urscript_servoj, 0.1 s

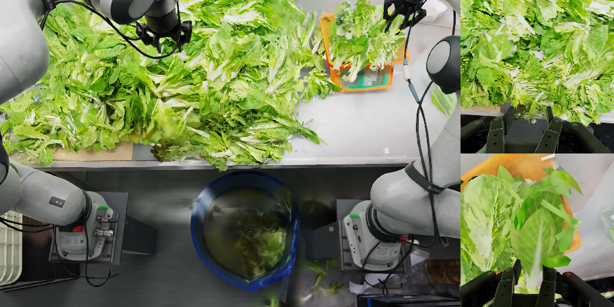R joints -16 43 13 -69 -3 88 14, 629 -539 192, -38 13 -92, -33 -94 0, 35. L joints -17 -10 -18 -116 -3 107 -40, 407 173 375, 0 0 -100, 9 -100 0, 54. Camera -152 -13 1193, 31 1 -95, 3 -100 0
servoj([-0.2830, 0.7441, 0.2228, -1.2107, -0.0554, 1.5317, 0.2505]) # right
rq_move(154) # right
servoj([-0.2988, -0.1746, -0.3170, -2.0327, -0.0553, 1.8621, -0.6933]) # left
rq_move(102) # left

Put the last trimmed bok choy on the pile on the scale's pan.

servoj([-0.2795, 0.7685, 0.2226, -1.1600, -0.0561, 1.5114, 0.2478]) # right
rq_move(156) # right
rq_move(103) # left
